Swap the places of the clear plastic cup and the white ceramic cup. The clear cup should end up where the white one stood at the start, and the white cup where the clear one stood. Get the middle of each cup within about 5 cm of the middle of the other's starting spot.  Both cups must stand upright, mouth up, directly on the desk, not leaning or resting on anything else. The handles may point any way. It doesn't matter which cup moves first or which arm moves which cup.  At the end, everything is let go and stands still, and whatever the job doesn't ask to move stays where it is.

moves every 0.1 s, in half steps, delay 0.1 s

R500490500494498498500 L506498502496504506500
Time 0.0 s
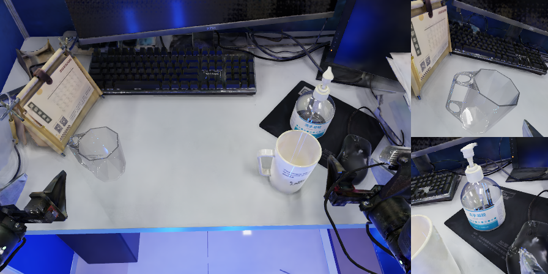C555 R566626329483523596595530509088 L433623320521519596592464487088

R500478500490494493500 L510496507489508509500
R496462500487490489493 L517486511487514519492
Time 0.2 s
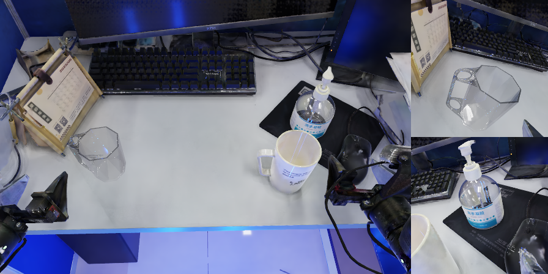C555 R567625329484526595595530508088 L433624320522523595593465488088

R492460500483486487493 L523480513485520523492
R490462497477484487491 L523482513485522527491
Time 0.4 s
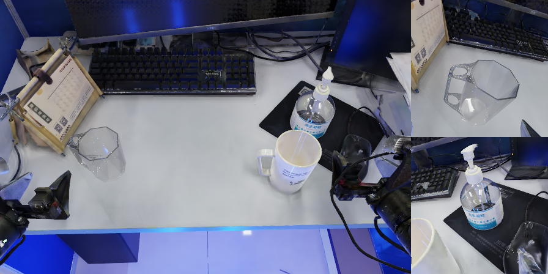C555 R567621329482531593596527509084 L435623321525530592594469485083

R488466497475484485494 L525488513481522527494
R486470497475484485492 L525492513479522527492
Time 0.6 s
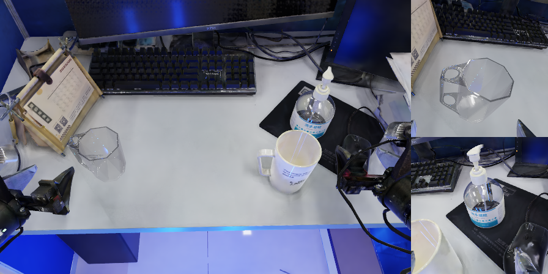C555 R567617329480539590596524511078 L438622322529538588595475480077

R486476497475484485494 L523494513479520527494
R484482497475484485492 L521496513478520529492
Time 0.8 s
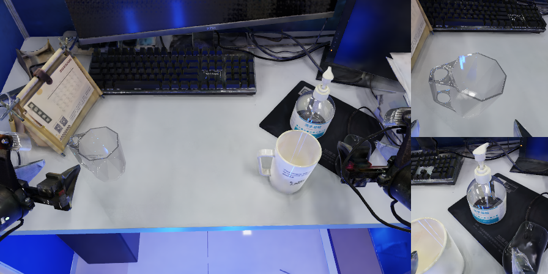C555 R566614329478547585597520513073 L440621323532547582595481474072

R482488497473482485494 L523498511478520529495
R482496499473484483492 L523498511478520529492
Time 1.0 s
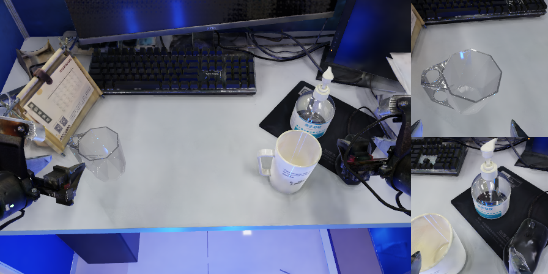C555 R564612329476555580597517517068 L443621324533556576594487469068

R482500499475486483495 L521498511479520527494
R480504499475486485492 L521498513477522527492
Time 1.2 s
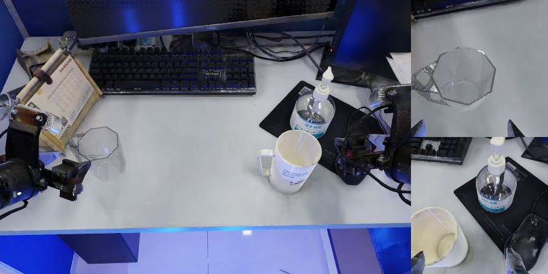C555 R562612329476563574597514521063 L445621325533564569593492464063

R482506501477488485494 L519500511479520527495
R488506499485492489500 L512502505487514519500
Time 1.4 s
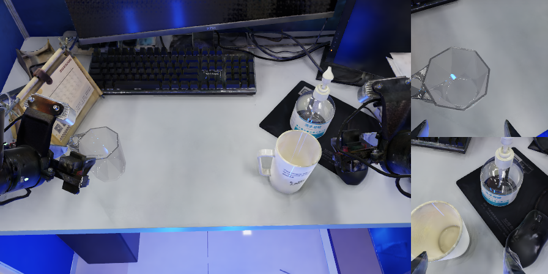C555 R561612329476570567597511524059 L447621327532572562590496458059

R490506497488494491495 L510502503489510515494
R490506499488494493500 L510500505489510513494
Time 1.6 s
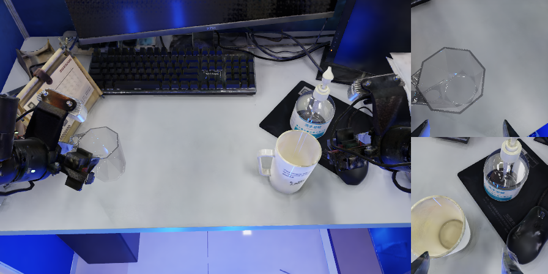C555 R559613329477574563596509525056 L449621327531576557589499454056

R488506499488492493500 L512496507489510513500
R490504499490494493500 L508498504489510513500
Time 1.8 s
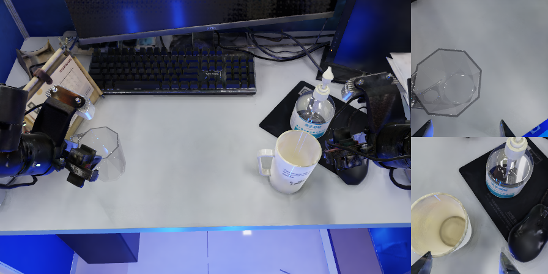C555 R559614330477577559596508527053 L450621328529579553587501451052

R490506499492494494500 L508500502491508512500
R490508499492494494500 L506500502491508512500
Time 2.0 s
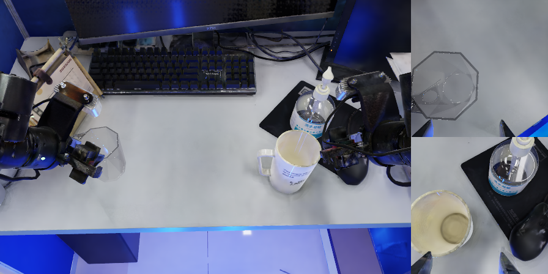C555 R558614330477579557596507528053 L451621329528582550586502448052

R492506500492496496500 L506498502493506510500
R496500500 L502498502496504506500
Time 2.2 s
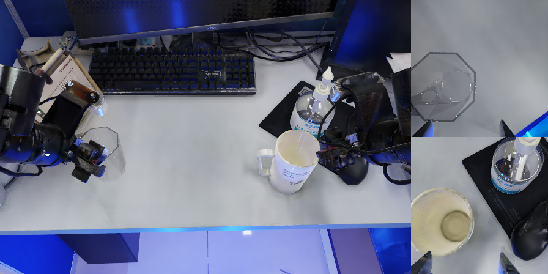C555 R557615330478581554595506530053 L452621329527584547584503446052

hold
hold
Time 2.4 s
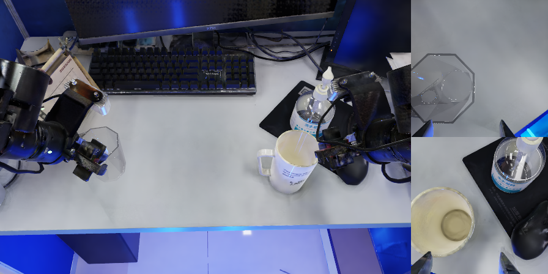C555 R557616330478582553595506530053 L452621329526585545584503445052

hold
hold
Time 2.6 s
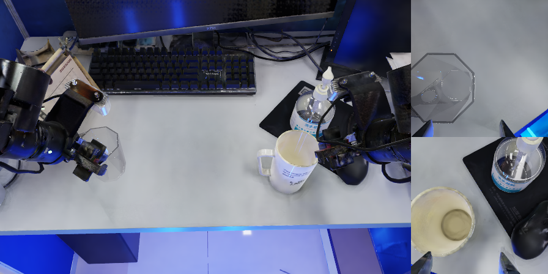C555 R556615330478582553595506530053 L452621329526585545584503445052

hold
hold
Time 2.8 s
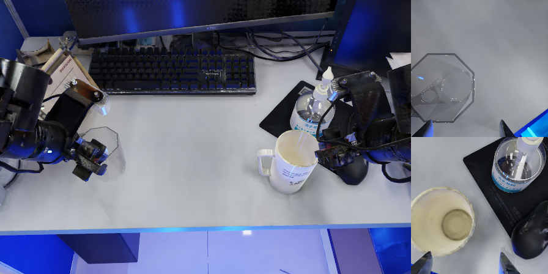C555 R556615330478582553595506530053 L452621329526585545583503445052

hold
R495508510 L504508506
R493516518 L509516515
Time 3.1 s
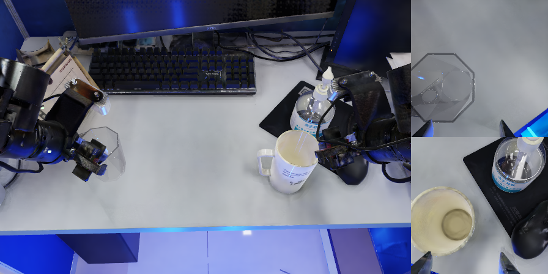C555 R556616330478582553595506530053 L452621329526586545583504445052

R490526534 L517526525
R488536541 L519534527502502500500
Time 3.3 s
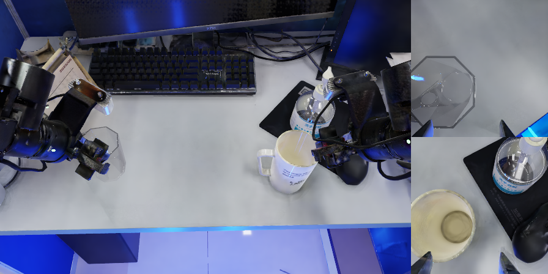C555 R556617332478582552595505531053 L453623331526586545583504445052

R486540539 L517538525
R488538535 L517536523
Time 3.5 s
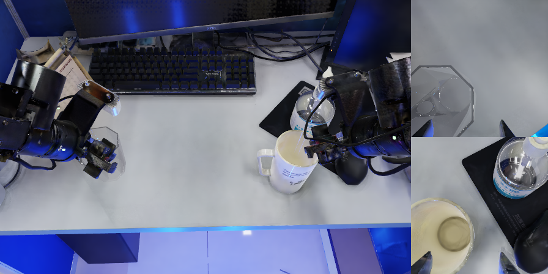C555 R554621335478583552595505531053 L455626333526586544583504444052

R493538526 L513536519
R495538518 L509536515
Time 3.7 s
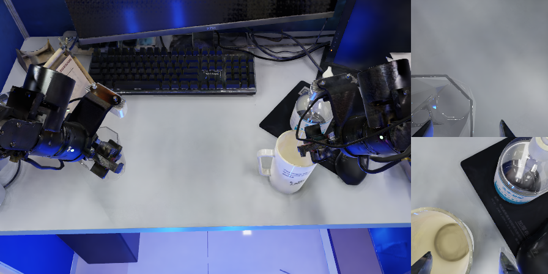C555 R553625338478583552595505531053 L456630335526586544582505443052

R495532512 L506532508
R497528510 L506528506
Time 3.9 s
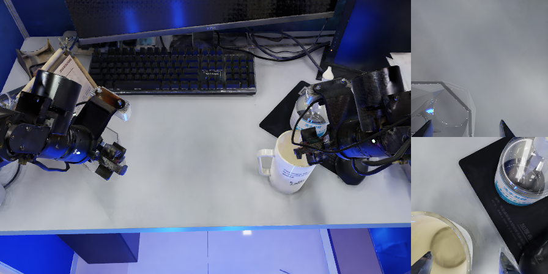C555 R553629339478583552595505531053 L456633336526586544582505443052

R498516506502500500460 L504516504502500498460
R500506504502500500460 L502506502502500498460
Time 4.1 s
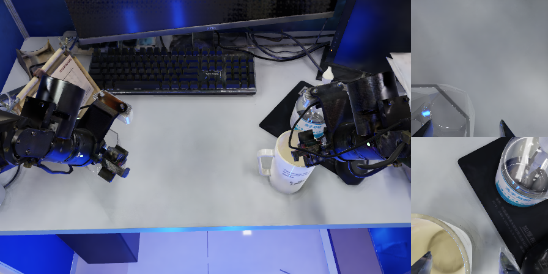C555 R553631340478582552595505531046 L457635336526586544582505443045

R500500502502500500462 L502502502500500498462
R500502502502500500481 L502502500500498498481
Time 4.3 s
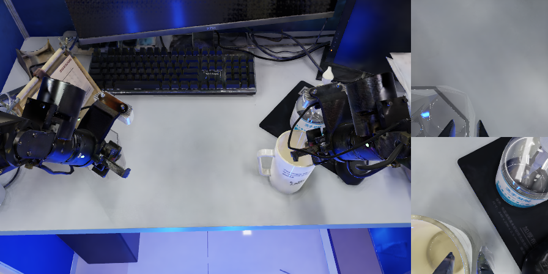C555 R553631340478582553595505531014 L457636336526586545582505443011

R500502500500500500493
R500502500500500502493
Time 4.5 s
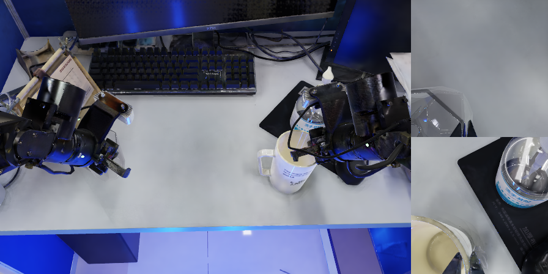C555 R553631340478582553595505531008 L457636337526585545582505443004

R500502500500500500493
R498488500 L500490500
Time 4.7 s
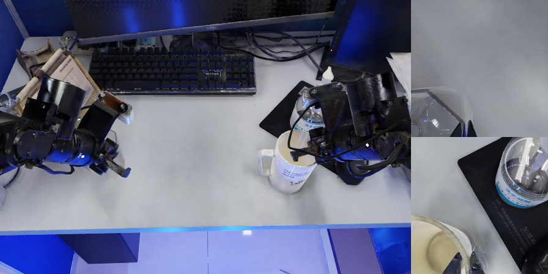C555 R553631340478582553595505531008 L457636337526585545583504444004

R500476500 L500476500
R500456500 L500456498
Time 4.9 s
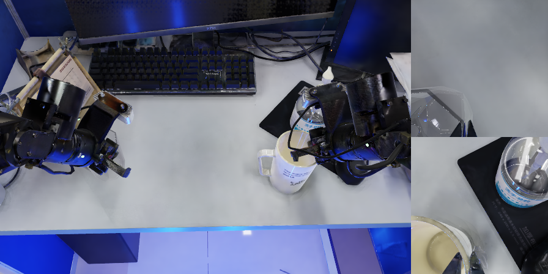C555 R553631340479583552595505531008 L457635336526586545583504444004

R498436506 L502440502
R495446510508500504493 L502458502
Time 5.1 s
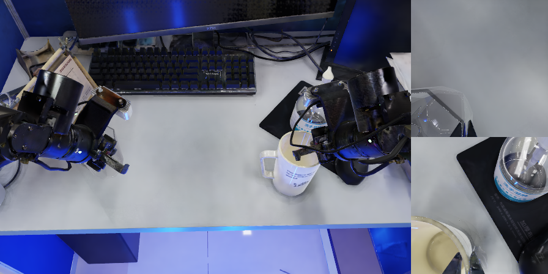C555 R554629339480584550595504531008 L457631337526586545583504444004

R496470508506500504493 L500482498
R496486504 L500496498
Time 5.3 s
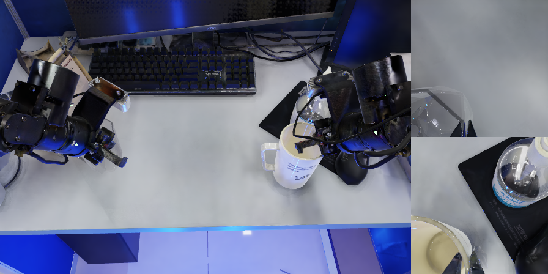C555 R553625339480583552595504531008 L457628337526585545583504444004

R494484506 L502494500
R493484510506500504493 L502492502
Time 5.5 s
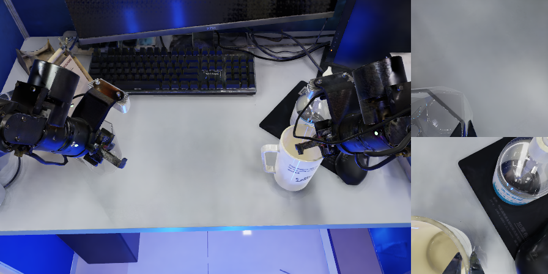C555 R554625339480584551595504531008 L457628336526586544583504444004

R493484510506500504493 L502492502
R494484508506500504493 L500494502
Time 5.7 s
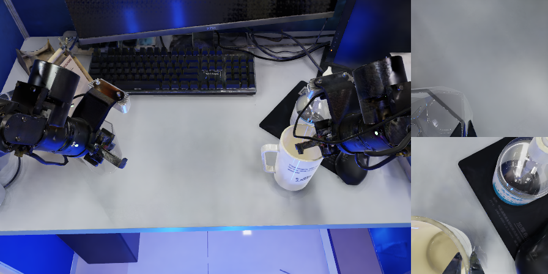C555 R554625339480584551595504531008 L457628336526586544583504444004

R496488506 L500496500
R496492504
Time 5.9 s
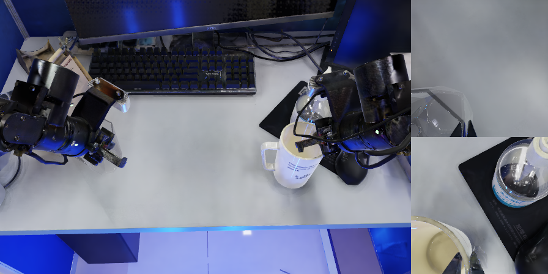C555 R553624339479583552595505530008 L457628336526586545583504444004

R496496502
hold
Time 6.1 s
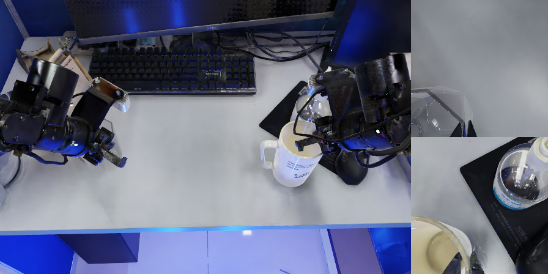C555 R553623340479582553595505531008 L457627336526585545583504444004

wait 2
R484500503500496500493 L496500498
R468500506500494500493 L492500494
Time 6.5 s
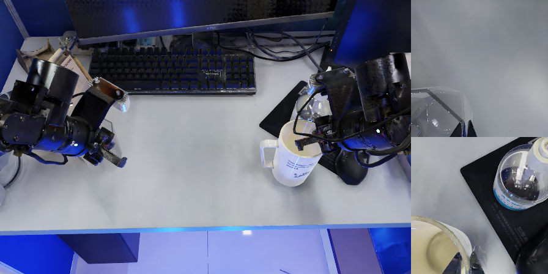C555 R552623340478582553595505531008 L457627336526585545583504444004

R447500509500492500493 L489502489
R439500511500490498493 L489506485
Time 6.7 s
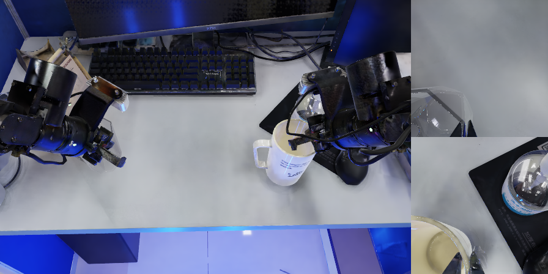C555 R548623340476582552594506534008 L457627336526585546583504444004

R433500512500490498493 L487506483
R433500514500490498493 L485504483
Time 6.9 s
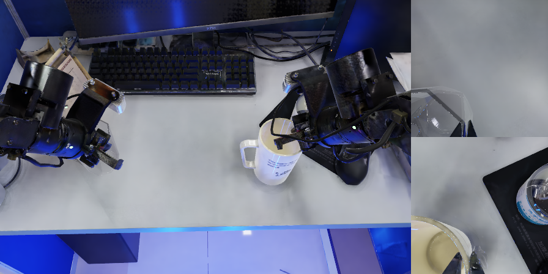C555 R541623341473582550592506538008 L456627335526585546583504445004

R431500514500490498493 L483504481
R431500512502490498493 L483506479
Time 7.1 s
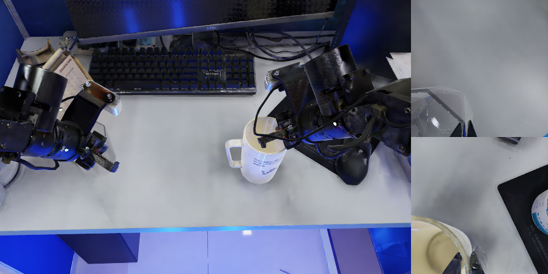C555 R534623342471582549590506542008 L454627334526585546583504445004

R431500512502490498493 L483506477
R433500514502490498493 L483506477
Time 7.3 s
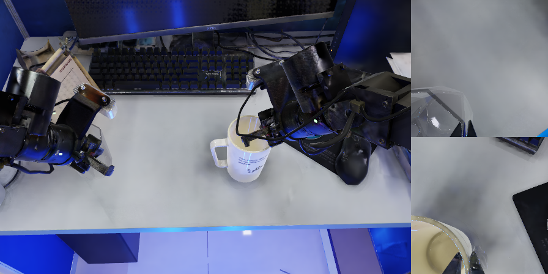C555 R527623343469582548588506546008 L452627332526585546583504445004

R433500514502490498493 L481506477
R433500514502490498493 L481506477
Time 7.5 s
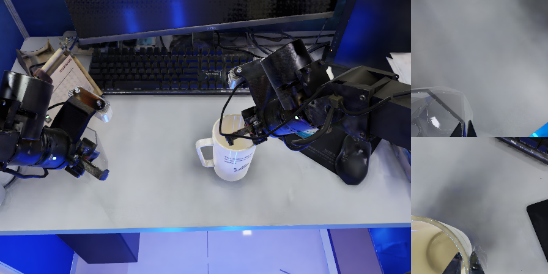C555 R520623344467582546586506550008 L451626330526585546583504445004

R433500512502490498493 L481506477
R433500512502490498493 L483506477
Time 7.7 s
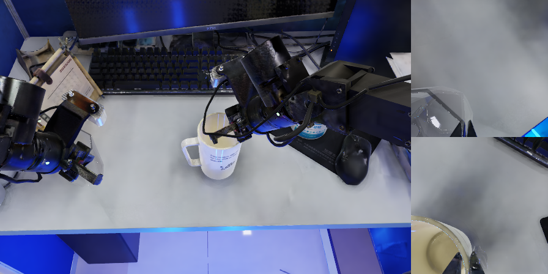C555 R513623346465582545584507554008 L449626328526585546583504445004

R431500512502490498493 L483508477
R431500514502490496493 L483506477
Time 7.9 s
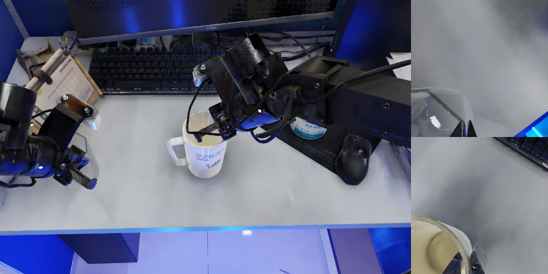C555 R506623347463582543582507557008 L447626326526585546583504445004

R433500512500490496493 L481506477
R435502511500488496493 L481506477
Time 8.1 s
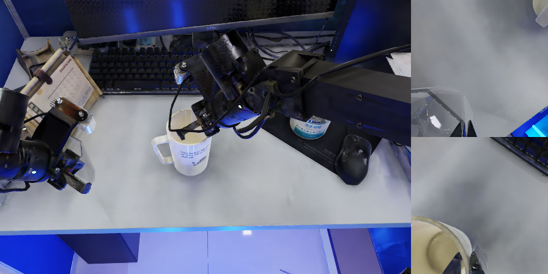C555 R498622348461582542579507561008 L445626325526585546584505445004

R435504509500488496493 L483508475
R434504506500486496493 L483508475
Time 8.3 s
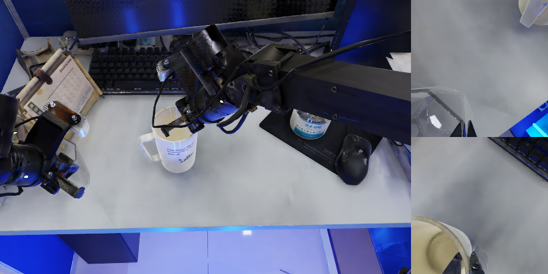C555 R491622350460582541577506563008 L443626323526585546584505445004

R432502506500486496493 L485506477
R432502506500486496493 L485506479
